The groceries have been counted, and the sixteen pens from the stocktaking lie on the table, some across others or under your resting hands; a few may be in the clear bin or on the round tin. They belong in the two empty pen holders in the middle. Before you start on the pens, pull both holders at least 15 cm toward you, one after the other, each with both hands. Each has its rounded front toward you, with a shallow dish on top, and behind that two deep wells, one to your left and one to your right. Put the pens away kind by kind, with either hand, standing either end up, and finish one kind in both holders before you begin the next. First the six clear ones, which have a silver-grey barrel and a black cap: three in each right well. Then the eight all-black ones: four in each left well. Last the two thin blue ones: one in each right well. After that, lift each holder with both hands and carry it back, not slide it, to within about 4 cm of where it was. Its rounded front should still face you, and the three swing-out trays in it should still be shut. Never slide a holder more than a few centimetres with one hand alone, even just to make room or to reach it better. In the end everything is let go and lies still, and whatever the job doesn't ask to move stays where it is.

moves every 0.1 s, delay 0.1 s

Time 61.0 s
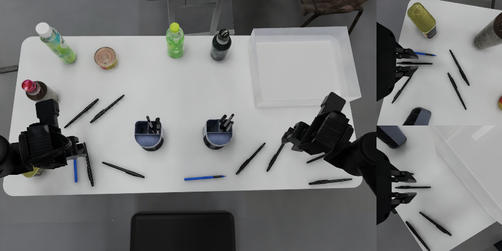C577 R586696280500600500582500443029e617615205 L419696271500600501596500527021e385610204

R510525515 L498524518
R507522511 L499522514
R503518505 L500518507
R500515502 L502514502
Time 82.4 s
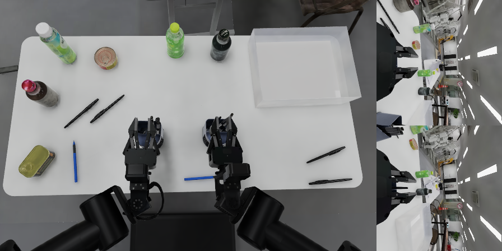C577 R527665292497511599600506503028e597639188 L472665290499510599600509500028e404638189

R526498486492489489500 L492495503493504504500e485489500
R528500487491488489500e542462493 L492494505494504504500e486489501
R528503487491488488500 L491496506492504504500
R528505487491488488500 L490497507491505505500
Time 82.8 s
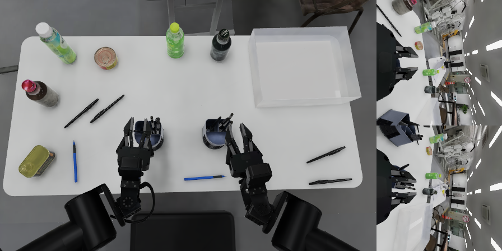C577 R537665286483525595598492520028e615626186 L469665290504522597599514493028e398633189

R527507487490487488500 L489494509492505505500
R528507488491488488500 L489495509492505505500
R528506489492488488500 L490495510492505505500
R527508489491488488500 L490495510492505505500
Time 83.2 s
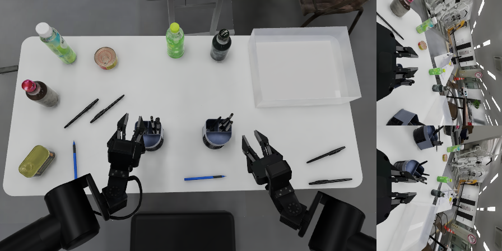C577 R547669281471542586590481539028e626608186 L465665293509536593597519483028e392627192

R528507489491488488500 L490495510492505505500
R527506489491488488500 L489496510492504505500
R528507489491488487500 L489496510492504505500
R527506490491488488500 L490496510492505505500
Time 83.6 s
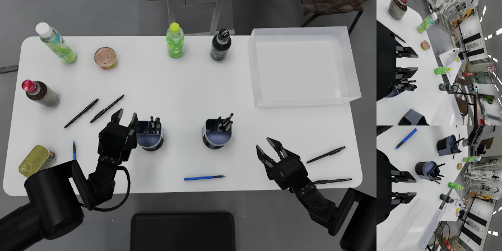C577 R557673276465556575579474556028e632595186 L462665295512548587594522475028e389621196

R528506490491488488500 L489497510492505505500
R529507490492488488500 L488497511492504505500
R529507490492488488500 L489499510492504505500
R529508490491488488500 L490501510492505505500
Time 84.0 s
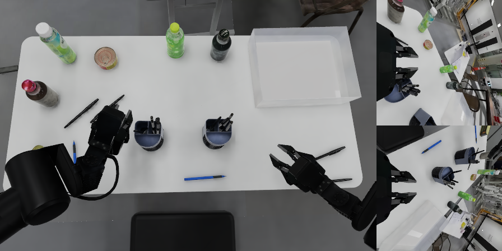C577 R569678270464573557559470575028e634584185 L458666298515562577590524463028e387616201

R528507491491488488500 L491503509491505505500
R529507491491488488500 L492504508491504505500
R528507490491488488500 L494505508491505504500
R528508490491489488500 L494506507491505504500
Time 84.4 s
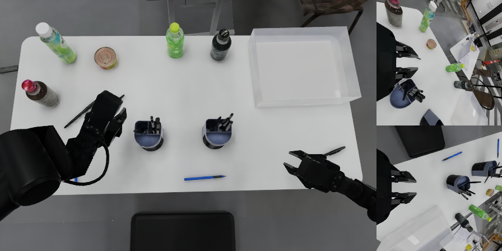C577 R580681265468586539538474589028e634580185 L454668300516573567585524453028e388613207

R528508490492489489500 L493507508492504505500
R527508490492488489500 L493509508492505505500
R528509488491488489500 L493512508491505505500
R529510488491489489500 L491512509491504505500
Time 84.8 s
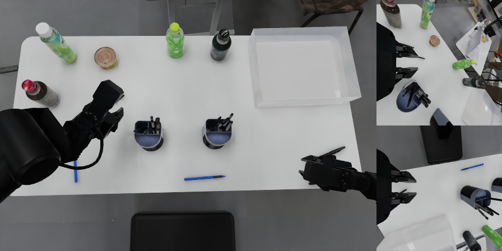C577 R592685261479595523517481597028e634580185 L450673302515582555580522444028e391610214

R530511487492490490500 L489518511490505505500
R530511486493491492500 L484524514490505506500
R529511485493493493500 L483525513491505506500
R519508490496496496500 L490514508495503504500
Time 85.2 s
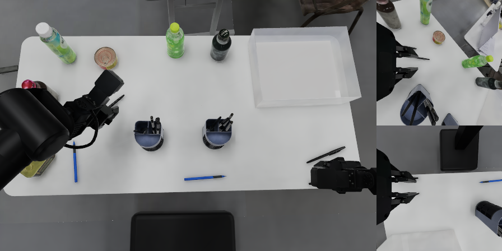C577 R604689256490599510500490599028e634580186 L445681306513590541574519435028e396607221

R515506492497497497500 L492511507496502503500
R517506491497496496500 L493513507495503502500
R517506491497497496500 L492513507495502503500
R514505492497498497500 L494510506496502502500
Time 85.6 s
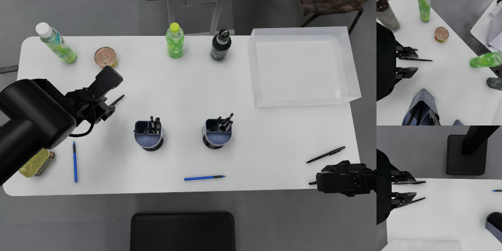C577 R610691253494600506495494600028e634581185 L441687308511593534571517431028e399606225

R511505494497498497500 L496508506497502502500
R509504495498498498500 L495506504
R505504496499498499500 L497505504498501501500
R507503496499498498500 L496505503
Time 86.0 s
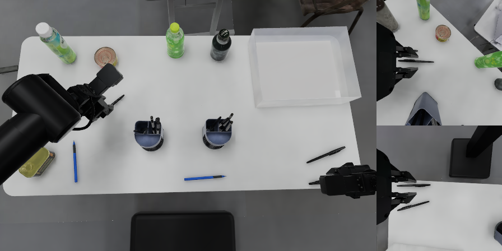C577 R615693251498600502491498600028e634581185 L439691310509595529569515429028e403605228

R507503496498498498500 L497505504498501501500
R506503495 L497505503
R503503497 L499503503499501501500
R501502498
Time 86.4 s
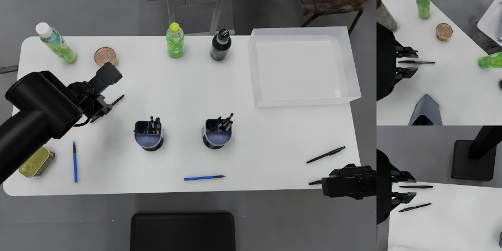C577 R617693250500600501489499599028e634581185 L437693311509596527568514428028e404605229

hold
hold
hold
R496506499 L504504504
R491511499 L508509509
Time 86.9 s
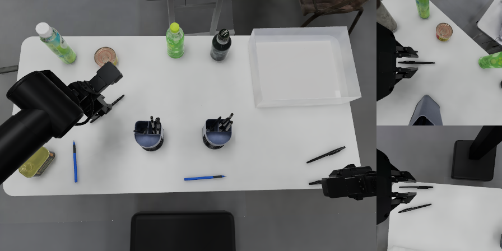C577 R618694250500600501489499599028e634582185 L437693311509596526567514427028e406605230

R483520498 L514516514
R477525497500501500500 L517522518
R478526497 L517524517
R483523498 L515524515
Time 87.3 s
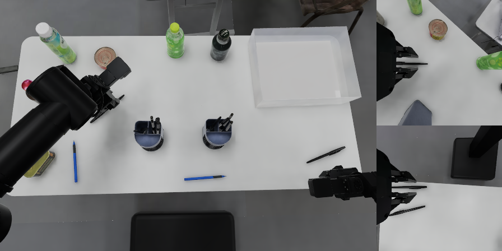C577 R612702249501600501489499599028e633589186 L442699318509596527567514427028e415608235

R493519499 L509521508
R497516499 L505519502
R499509500499500500482 L500515499499500500482
R499505500500500501482 L499511498500500500482
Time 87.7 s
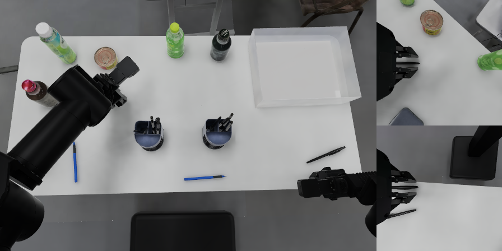C577 R609709249501600500490500599026e631595187 L446707322509596527567514427026e426611237

R499501501500500500483 L500505498500500501483
R500500500500501500492 L499503498500500501492
hold
hold
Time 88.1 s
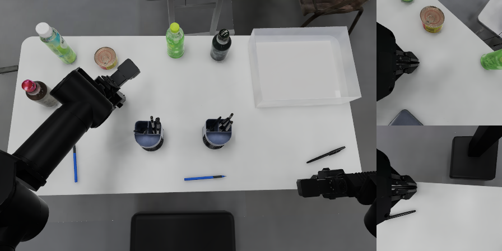C577 R609709249501600500490500600011e631596187 L446709322509596527567514427008e428612237

hold
hold
R499500500500500500489 L500501500500500500492
R500499500 L500500500500500500492
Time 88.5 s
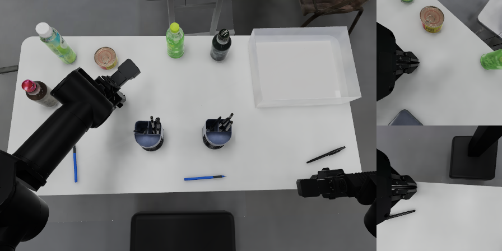C577 R609709249500600500490500600011e631596187 L446709322508596527567514427008e428612237

R500491500 L499495500499500500493
R500483500 L500489500
R492476504502502504490 L501479498502500498493
R483474508504504508490 L503472497505499496493
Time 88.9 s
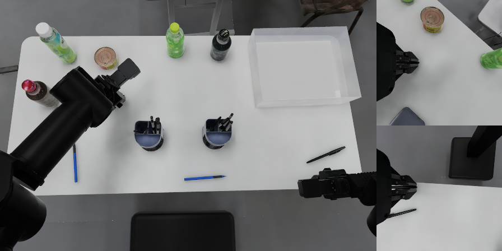C577 R607705248498600500491499600011e632593186 L446706321509596526567514427008e425611236

R474473511506506511490 L504469490509498491493
R468473513507507514490 L508469484513498487493
R466473513507507515490 L506471478513497486493
R466473513507508515490 L507472477513497486493
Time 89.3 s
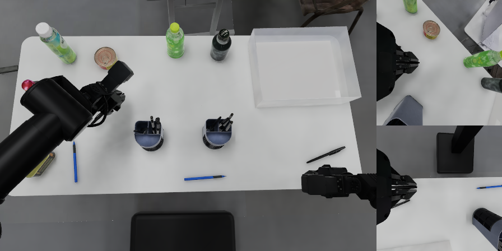C577 R595695253480598509502491600011e634585186 L449694317519589541571516431008e406611227

R465473513507508515490 L508472478514497486493e462510457
R465473513507508515490 L507473477514497486493e467508457
R465473514507508515490 L508474476513497486493
R465473514507508515490 L507474476512498486493
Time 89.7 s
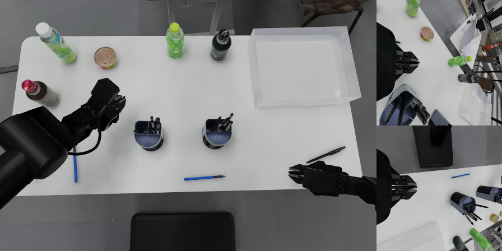C577 R579684257460589522518484597011e634580185 L453681309533572561577516438008e391613210

R466474513507508515490 L507474476513498486493
R467476511507507515490 L506475477513497487493
R470483509507508515490 L507476475512497487493
R473489508507508515490 L508475476513497487493
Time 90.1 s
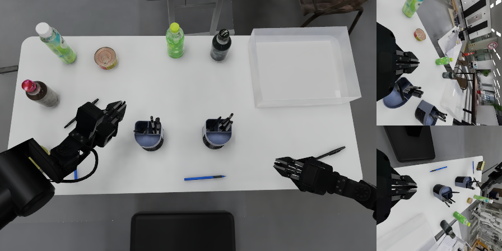C577 R565673263444575537534480592011e634579185 L457668301543550575582513444008e383612196

R473493506506508516490 L508477475513497487493
R474493508506508516490 L509477474513498487493
R471487509506508516490 L509478474512498487493
R467481510506509516490 L509479474512497487493
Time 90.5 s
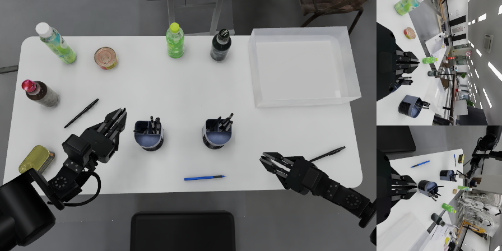C577 R554668267434556551549481585011e634584185 L461656292547523585586509450008e380612187

R467479509506507515490 L509483475511498488493e505515483
R467479507505506514490 L510486476510498489493e507518484
R475484506504505511490 L507490482508498491493
R474483506504505511490 L507490482508498491493
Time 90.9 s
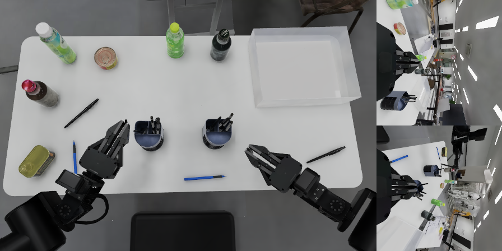C577 R541660271431537562562486578011e632593185 L465647283546500589589503454008e382617181

R473482509505506512490 L507487481509497490493
R475483507504504510490e490529496 L508490482507498491493
R478486506504504509490e490528495 L506495488505499494493
R481486506504505509490 L503496492504499496493
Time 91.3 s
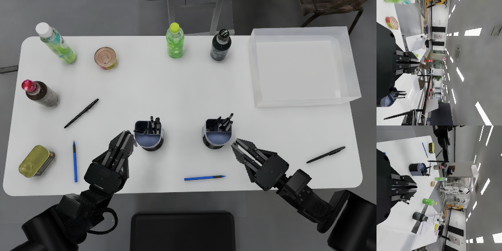C577 R531653274431523569569491572011e629603185 L468642276543484589590498456008e385622178

R482488505503504508490 L502497494503499496493
R486490504502503506490 L502497496502500497493
R489492503502502505490 L502498497502500498493
R490492503502502504490 L501499498
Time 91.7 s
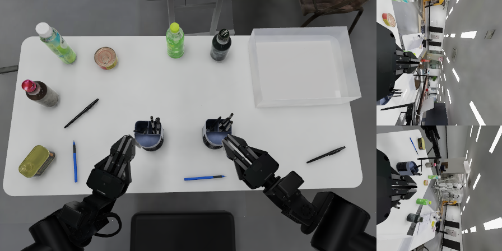C577 R525649276433514573573496568011e625611184 L469640273541478588590496457008e387625177

R492494503502502503490
R494495502502501503490
R494496502501501503490
R494497503501501502490
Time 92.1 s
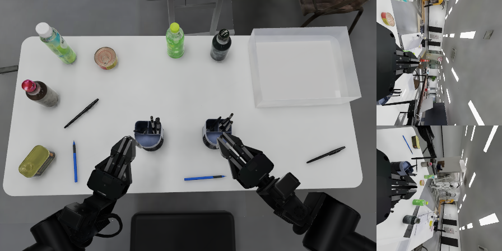C577 R522646276434509575575498566011e623615184 L469640273541477588590496457008e387625177

R494496503501501502490
R497497502
hold
hold
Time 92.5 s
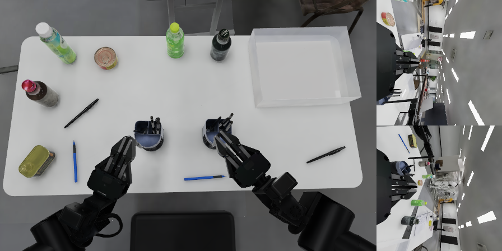C577 R520645277435507576576500565011e622617184 L469640273541477588590496457008e387626177

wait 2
R500501508 L499502507
R499502514 L499504514
R499502525 L498507525
R499502533 L497509532
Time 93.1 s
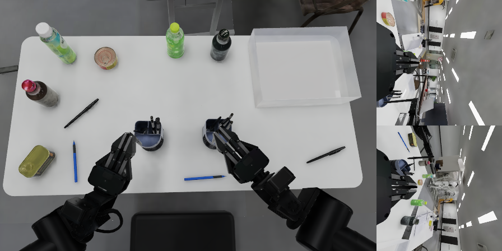C577 R520646281435507576576500565011e620619186 L469642277541478588590496457008e389627179

R500501536 L497509534
R500501534 L497509533
R501507523 L497511524
R501513513 L497514515
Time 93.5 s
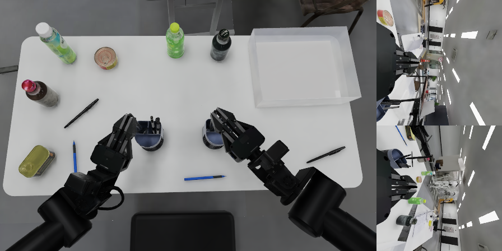C577 R519648293435507576576499565011e615624191 L467647289541477588590496457008e394632184

R500523505 L498521506
R499528502 L498527502
R499530501 L498530501
R498531500 L498531501
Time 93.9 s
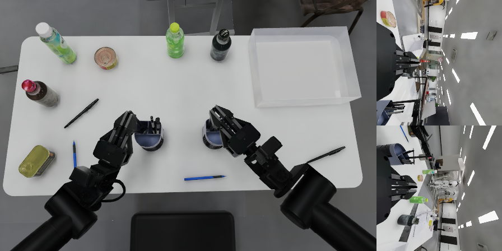C577 R519654296435506576576499565011e611628192 L466654292541476588590496457008e399636185

R498528501e483516496 L498528501e520514497
R498526501e483515497 L498526502e520513497
R500520501 L498518502499499500514
R500517501 L499512501499499500507
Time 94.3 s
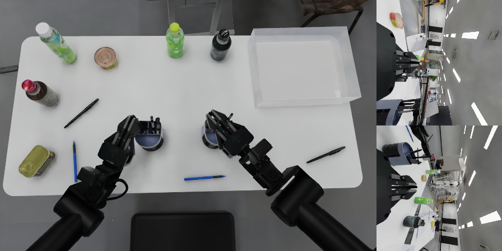C577 R518666296435507576576499565011e605634191 L465666292541477588590496457008e407641185

R500511500500500500519 L499504500500500500520
R500505499500500500519 L499503500500500500515
R501499497500500500515 L497497496499500500510
R503496495500500500505 L495491491
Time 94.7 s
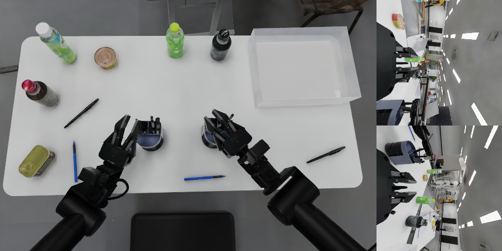C577 R518670296435506576576499565026e603635191 L465667292541477588590496457027e408642185

R509489491 L490488489497501502500
R515484487499499499500 L488488490495502505500
R523487487498495493500 L485494496493502507500
R529493489497492488500 L485500502490503508500
